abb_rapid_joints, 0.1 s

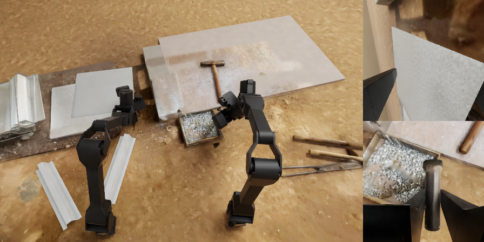R joints -9 100 75 -42 -19 -36, 408 -258 107, 42 26 -87, 52 -86 -1, 15. L joints -10 127 77 16 -18 78, 573 206 35, 82 17 -54, -53 -11 -84, 86. Camera -119 -40 925, 53 -2 -85, -6 -100 -1
T_ROB_R: MoveAbsJ [-9.1,99.9,74.9,-41.5,-18.9,-36.1], vmax, fine, tool0;
T_ROB_R: g_MoveTo 14.8;
T_ROB_L: MoveAbsJ [-9.9,127.0,76.6,15.6,-18.3,77.8], vmax, fine, tool0;
T_ROB_L: g_MoveTo 85.8;

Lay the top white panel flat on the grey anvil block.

T_ROB_R: g_MoveTo 0.0;
T_ROB_L: MoveAbsJ [-9.8,127.4,77.2,15.4,-18.0,78.0], vmax, fine, tool0;
T_ROB_L: g_MoveTo 86.0;
